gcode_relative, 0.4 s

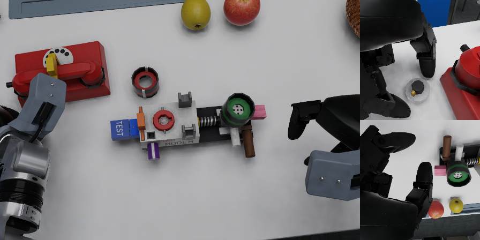R 230 -174 125, -10 36 -93, 92 39 5, 32, tips 4 63 128, 2 103 123, -41 42 60. L 341 283 18, 27 -24 -93, -66 -75 0, 48, tips 3 -55 120, -1 -117 127, -40 -49 61. Camera 54 30 776, 34 -3 -94, -8 -100 0

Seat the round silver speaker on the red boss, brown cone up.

T1 G91 G1 X0.0 Y0.0 Z0.0 A0.0 B0.0 C0.0 S38.4
T2 G91 G1 X1.2 Y0.2 Z-2.3 A0.0 B0.0 C0.0 S54.2
